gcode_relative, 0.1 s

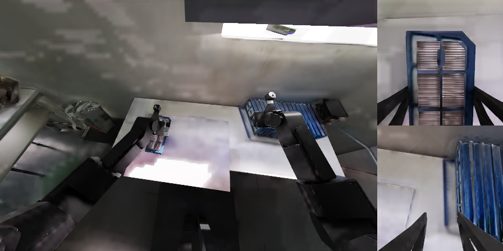R 534 -272 133, 55 10 -83, 11 -99 -5, 43. L 495 205 66, 35 -7 -93, -14 -99 3, 86. Base. Camera 218 26 634, 47 5 -88, 4 -100 -3

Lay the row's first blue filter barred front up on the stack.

T1 G91 G1 X1.1 Y-4.2 Z-2.0 A-0.6 B0.0 C0.4 S44.0
T2 G91 G1 X0.1 Y-0.4 Z0.3 A0.0 B0.0 C0.0 S72.3
